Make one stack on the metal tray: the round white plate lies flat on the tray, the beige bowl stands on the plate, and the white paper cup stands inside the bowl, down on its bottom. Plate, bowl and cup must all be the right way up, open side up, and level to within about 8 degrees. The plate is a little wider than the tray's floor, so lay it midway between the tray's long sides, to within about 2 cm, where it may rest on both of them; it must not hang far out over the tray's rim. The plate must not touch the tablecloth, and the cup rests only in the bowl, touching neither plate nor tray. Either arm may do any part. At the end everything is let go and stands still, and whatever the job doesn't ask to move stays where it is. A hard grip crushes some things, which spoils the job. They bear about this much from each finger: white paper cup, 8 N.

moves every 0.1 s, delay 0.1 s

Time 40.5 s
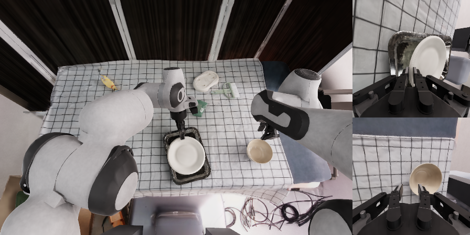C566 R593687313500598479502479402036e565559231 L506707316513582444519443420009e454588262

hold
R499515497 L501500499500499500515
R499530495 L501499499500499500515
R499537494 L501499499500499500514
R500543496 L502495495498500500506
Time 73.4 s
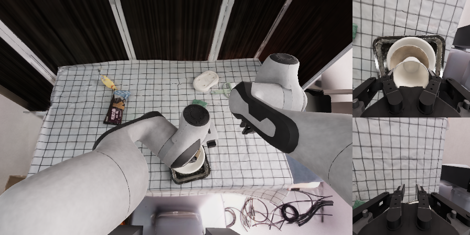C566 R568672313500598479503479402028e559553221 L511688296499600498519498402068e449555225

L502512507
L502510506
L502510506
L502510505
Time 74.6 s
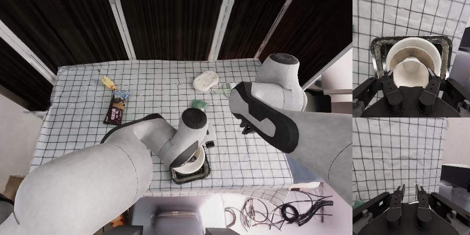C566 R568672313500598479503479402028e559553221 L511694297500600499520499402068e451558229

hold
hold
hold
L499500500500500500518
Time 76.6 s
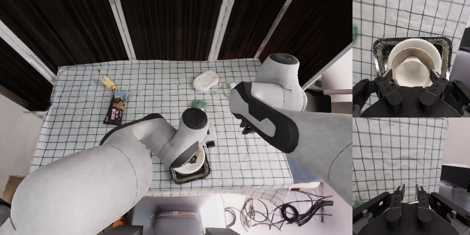C566 R568672313500598479503479402028e559553221 L512691298500600501519501402085e450557227

L499435496
L498435495
L498454494
L499472493497499500500
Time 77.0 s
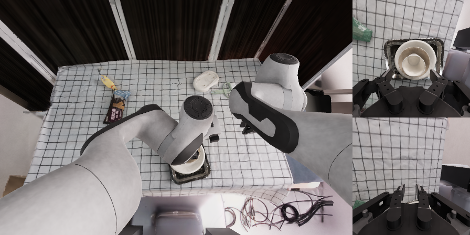C566 R568672313500598479503479402028e559553221 L512674299500600503519503402085e447553218

L500488493496499500500
L500496493496499500500
L501498494496499500500
L501498494496499500500
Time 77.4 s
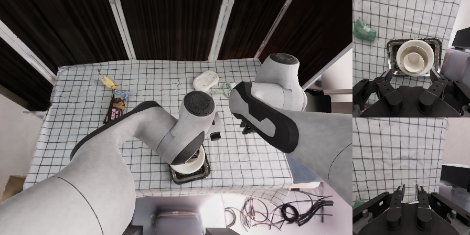C566 R568672313500598479503479402028e559553221 L511670299500600503519503402085e446551214

L501497496497499500500
L502497499
L501497500
L501498501
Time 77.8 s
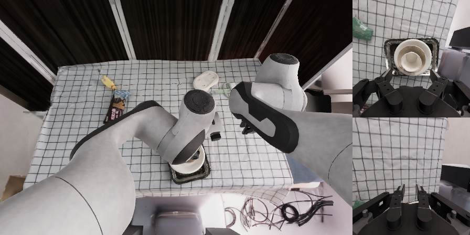C566 R568672313500598479503479402028e559553221 L511669297500600500520500402085e446551214

hold
hold
hold
hold
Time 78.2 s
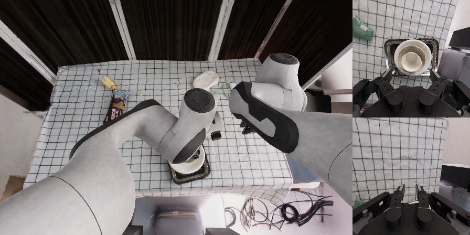C566 R568672313500598479503479402028e559553221 L511669297500600500520500402085e446551214

hold
hold
hold
hold
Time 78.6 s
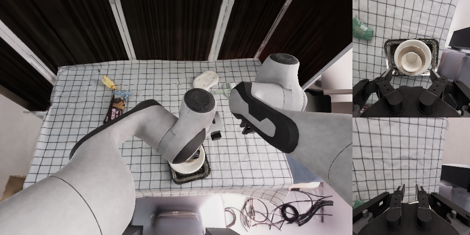C566 R568672313500598479503479402028e559553221 L511669297500600500520500402085e446551214

hold
hold
hold
hold
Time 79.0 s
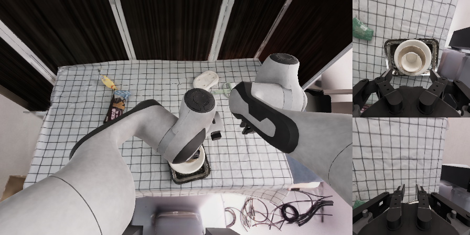C566 R568672313500598479503479402028e559553221 L511669297500600500520500402085e446551214

hold
hold
hold
hold
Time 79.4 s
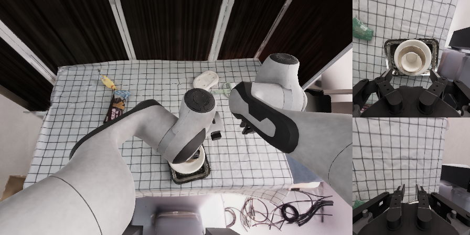C566 R568672313500598479503479402028e559553221 L511669297500600500520500402085e446551214

done
